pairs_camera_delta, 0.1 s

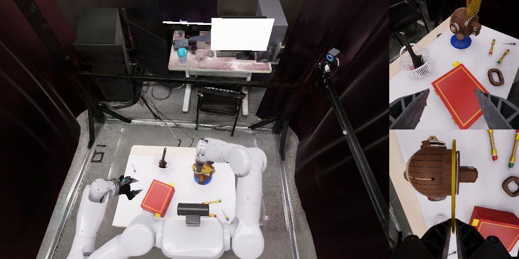R 18 220 1299, -18 50 84, -18 83 -53, 3. L -312 318 1208, 57 10 82, 54 70 -46, 58. Camera 1518, -1 -54 -84

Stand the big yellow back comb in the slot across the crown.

R: position x=+0 y=+2 z=+3 rotation rx=+0.0 ry=+0.1 rz=-0.1 grip=-3 | L: position x=+0 y=+0 z=+0 rotation rx=+0.0 ry=+0.0 rz=+0.0 grip=-1
